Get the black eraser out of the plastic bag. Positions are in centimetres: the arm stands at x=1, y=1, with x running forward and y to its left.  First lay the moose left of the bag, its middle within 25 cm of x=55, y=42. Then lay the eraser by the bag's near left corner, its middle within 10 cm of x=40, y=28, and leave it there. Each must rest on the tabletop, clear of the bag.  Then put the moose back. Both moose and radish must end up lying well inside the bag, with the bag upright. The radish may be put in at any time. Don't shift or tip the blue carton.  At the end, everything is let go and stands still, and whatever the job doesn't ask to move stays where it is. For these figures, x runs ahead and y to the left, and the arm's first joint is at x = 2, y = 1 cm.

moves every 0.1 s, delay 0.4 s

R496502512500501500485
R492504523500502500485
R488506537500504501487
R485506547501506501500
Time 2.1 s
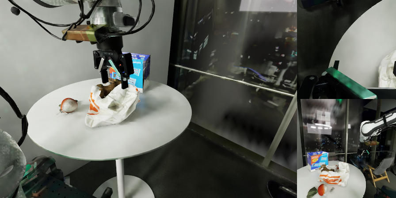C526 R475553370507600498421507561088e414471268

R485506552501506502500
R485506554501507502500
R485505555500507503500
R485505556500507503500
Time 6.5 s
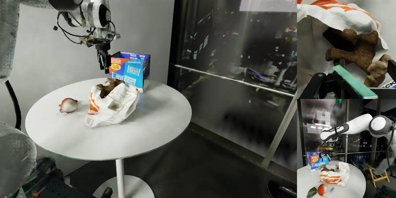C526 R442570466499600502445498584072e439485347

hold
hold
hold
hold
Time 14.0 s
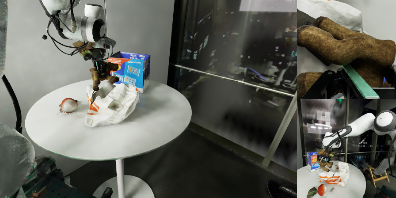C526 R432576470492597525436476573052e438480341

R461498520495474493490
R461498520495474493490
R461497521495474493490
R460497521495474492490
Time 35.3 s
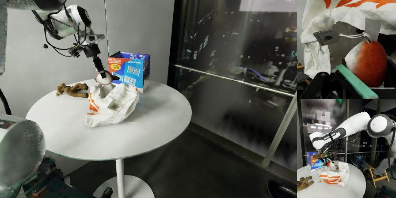C526 R446575452539590481472532591066e428486350

R497542489502509499490
R499542483502510499490
R500534483503510500490
R505527476503513500490
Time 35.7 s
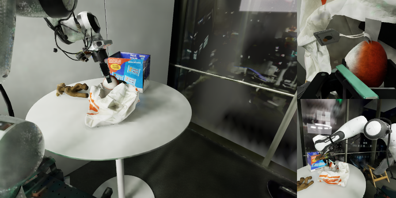C526 R452582451537590475483533593066e430490353

R508520472504516500490
R507511477504514499490
R507508477504513499490
R505507479504512499490
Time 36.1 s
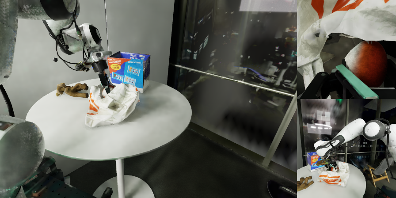C526 R452594446535589471491534593066e430491354

R503506484504510500490
R503508487504507500490
R503509491504505500490
R503509493504503499490
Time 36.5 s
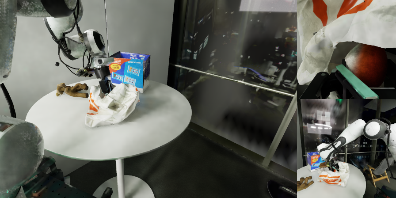C526 R455599438531589466503534594066e432489352

R502507495504503499490
R502505497504502499490
R502504498504502499490
R502505499504502499490
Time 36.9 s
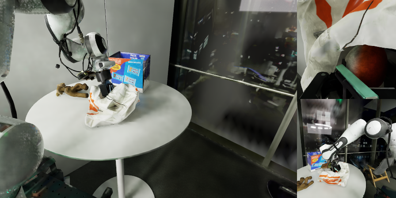C526 R456603434529589465508534594066e433488351

R503505499503502499490
R503505500503502499490
R503503501503502499490
R502502502504502499490
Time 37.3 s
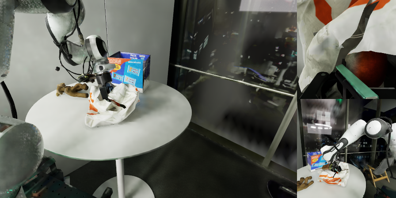C526 R457605432529589465508534594066e433488351

R501501503504502499490
R501501503503501499490
R501500503503501499490
R501500503503501499490
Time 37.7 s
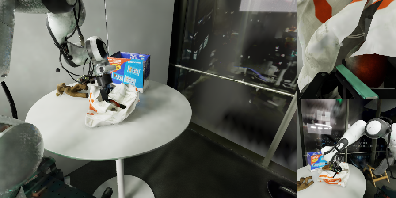C526 R457607431529589465508534594066e433488351

R501500502503501499490
hold
hold
hold
hold
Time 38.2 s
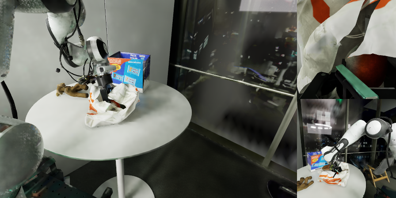C526 R457607432529590466509533594066e433488351

hold
R501500500500500499514
R501500500500500499513
R501500500500500499513
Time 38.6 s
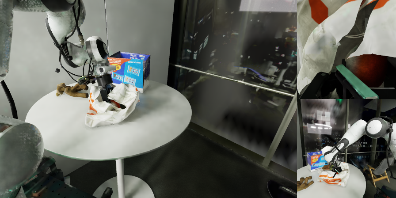C526 R457607432529590467510531595066e433487350

R500499500500500500507
R500499501
hold
hold
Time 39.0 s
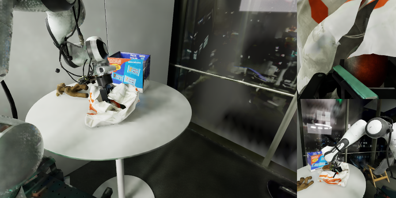C526 R458607432529590467510531595076e433487350

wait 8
R496489504
R492478508
R489467515499499500500
R486459519498498501500
R487466518497492505500
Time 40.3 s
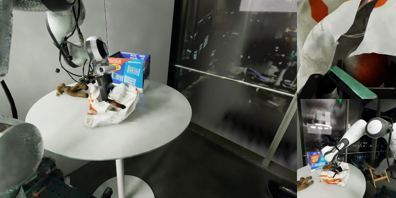C526 R458607432529590468510531595079e433487350

R489476515497485509500
R492486512496480511500
R494490511496478513500
R495492513496477514500
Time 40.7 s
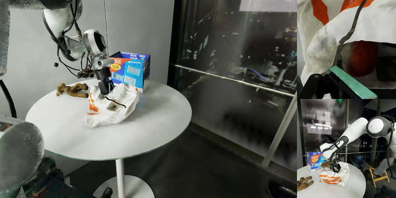C526 R455597438531591470508528596079e432486349

R496493516497476515500
R496493518498476515500
R495494519499475515500
R495494520499475515500
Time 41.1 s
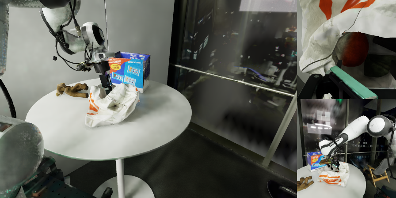C526 R454593441529592474489530595079e432485348

R494495520499475515500
R494495521499475515500
R495496522499475515500
R495497523499475515500
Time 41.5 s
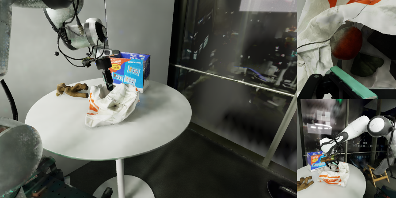C526 R454590445523595478463529588079e434485348

R495499524498475515500
R495500525498475515500
R495501524497475515500
R495500522497476515500
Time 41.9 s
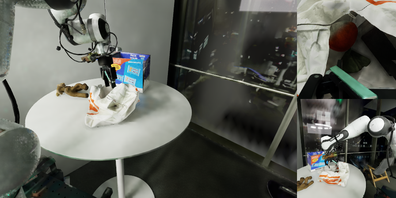C526 R453586450515597483436523573079e437486348

R496500520497478514500
R496500517497483512500
R496501515497485510500
R495501513497486510500
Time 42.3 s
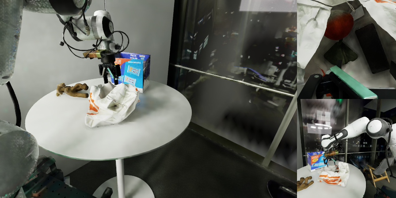C526 R453584455509599486420516557079e439487350

R495501513497486510500
R496501511497489509500
R497501510497490508500
R497502510497491508500
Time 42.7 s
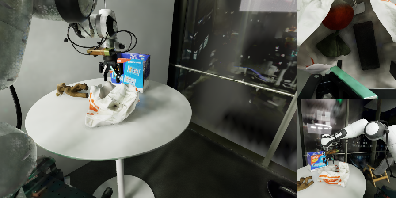C526 R452583459503599486410509542079e441491352

R497503508497493507500
R497503506498496506500
R497504504498497505500
R497504502498498505500
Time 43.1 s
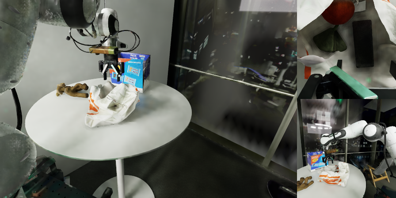C526 R452582462500599485405505531079e442493355

R497503502498499505500
R498503502498499505500
R499503502498499504500
R500503502
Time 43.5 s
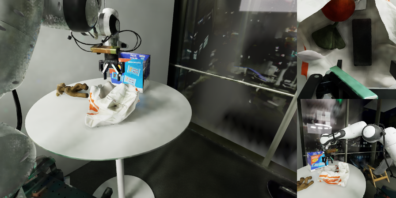C526 R452582463499599485404503528079e443495356

R499502502
R499500501
R499499500
R499498499
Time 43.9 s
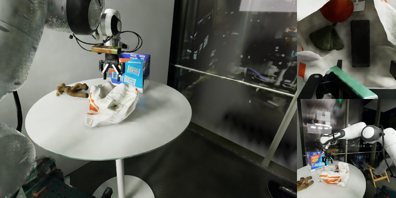C526 R451583463496599483404500527079e444496357

hold
hold
hold
hold
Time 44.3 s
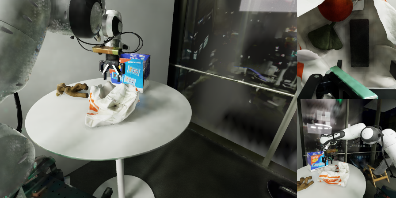C526 R451583464494598483404499526079e444498358

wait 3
R499511498500499499491
R497522498500498499491
R496536496500497499493
R496547498501496499500
R498548499502496499500
R501547499502497498500
R503541499502498498500
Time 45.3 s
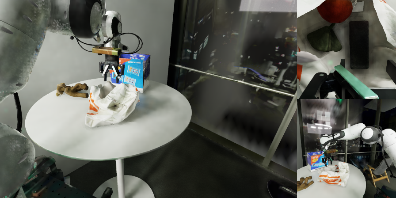C526 R450585463494598482403499526070e444498358

R505533499503498497500
R506528500503498497500
R506523500503498497500
R506520501503498497500
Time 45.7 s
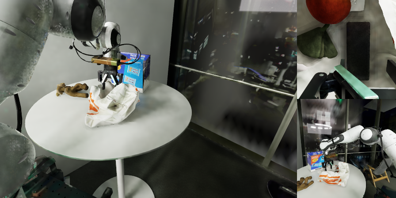C526 R448598461493598481403498524070e444500359

R506517502503498497500
R506515502502498497500
R506515502502498497500
R506515503503499497500
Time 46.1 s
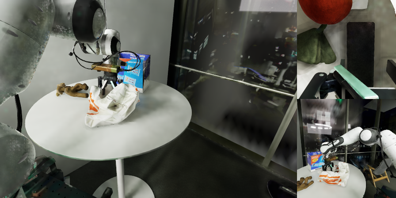C526 R448605460493598481403498523070e445501360

R505516503503499497500
R505516502503499497500
R505513503502499497500
R506510503502499497500
